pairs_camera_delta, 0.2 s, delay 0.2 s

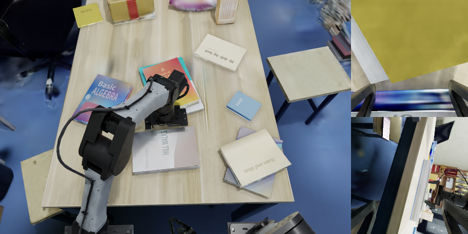R 4 330 753, -56 -50 66, -28 -63 -72, 88. L -32 34 914, 1 48 88, 99 -9 4, 98. Camera 842, -1 -47 -88

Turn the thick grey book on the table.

R: position x=+0 y=+0 z=+0 rotation rx=+0.0 ry=+0.0 rz=-0.1 grip=-1 | L: position x=+14 y=+48 z=-25 rotation rx=+0.9 ry=+7.4 rz=+13.2 grip=+1
